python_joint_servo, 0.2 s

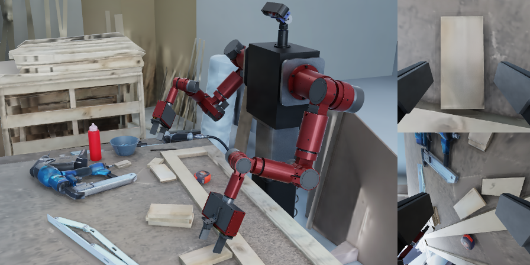R joints 133 -82 52 93 30 -82 -93, 495 -253 159, 50 38 -78, -50 -60 -62, 78. L joints -106 -83 99 -94 -2 85 -19, 524 516 57, 42 7 -91, 17 -99 0, 78. Camera 990 1675 893, -32 -88 -34, -94 34 0
right.servo_j([2.324, -1.438, 0.910, 1.616, 0.526, -1.433, -1.619])
right.gripper.move(0.078)
left.servo_j([-1.855, -1.443, 1.725, -1.634, -0.035, 1.479, -0.325])
left.gripper.move(0.078)

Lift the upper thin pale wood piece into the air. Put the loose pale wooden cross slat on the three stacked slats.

right.servo_j([2.372, -1.492, 0.953, 1.492, 0.523, -1.445, -1.555])
right.gripper.move(0.077)
